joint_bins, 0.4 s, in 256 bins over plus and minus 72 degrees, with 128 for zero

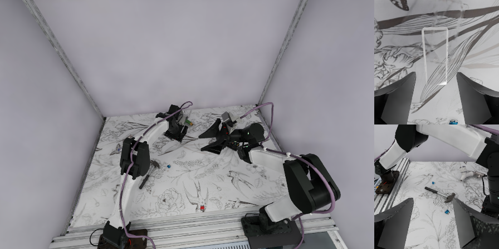R joints 14 88 43 72 -75 27, 281 -64 281, -1 99 13, 100 1 -1, 59. L joints -27 142 127 -51 2 6, 483 57 43, 33 -22 -92, -54 -84 1, 59. Camera -93 21 824, 66 -4 -75, -9 -100 -3

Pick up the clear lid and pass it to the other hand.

128 128 128 128 128 128 177 128 129 122 135 128 127 176
